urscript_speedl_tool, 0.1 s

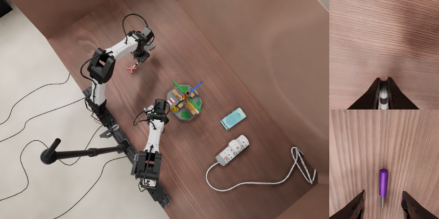R -35 1364 123, -1 100 0, 80 1 61, 40. L -137 1366 503, 0 100 -4, 71 -2 -70, 10. Camera 1406, 0 99 15, 100 0 0

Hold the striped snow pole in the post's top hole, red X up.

speedl(in_tool([-0.057, -0.036, -0.013, 0.17, 0.20, 0.12]), a=5) # right
rq_move(150) # right
speedl(in_tool([-0.056, 0.126, -0.043, -0.43, 0.00, -0.13]), a=5) # left
rq_move(255) # left
